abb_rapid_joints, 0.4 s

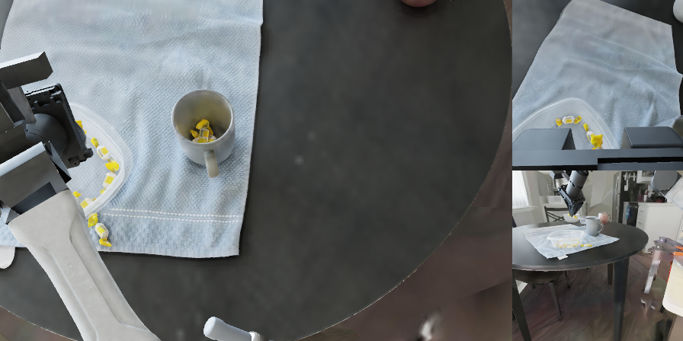R joints 18 145 150 -53 24 8, 587 123 148, 70 -21 -68, -8 -97 21, 11. Camera 162 -10 1003, 35 -9 -93, -26 -97 0
MoveAbsJ [18.0,144.9,150.0,-53.3,24.3,8.3], vmax, fine, tool0;
g_MoveTo 10.6;

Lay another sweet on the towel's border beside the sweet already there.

MoveAbsJ [18.0,146.7,151.3,-54.0,24.3,8.6], vmax, fine, tool0;
g_MoveTo 0.0;
